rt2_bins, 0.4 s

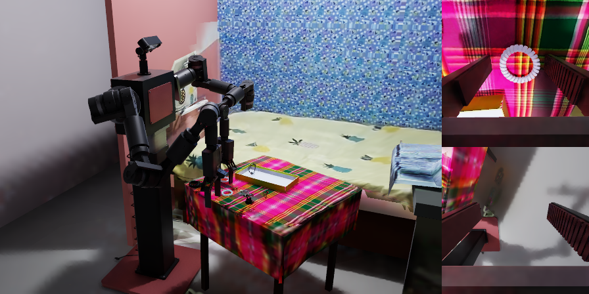R 451 -434 137, 2 0 -100, -1 -100 0, 86. L 333 38 6, 1 0 -100, -92 39 -1, 74. Camera 930 -1681 847, -32 88 -34, 94 34 0

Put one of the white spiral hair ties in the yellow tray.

0 128 128 128 128 128 128 0 128 128 136 127 127 129 52
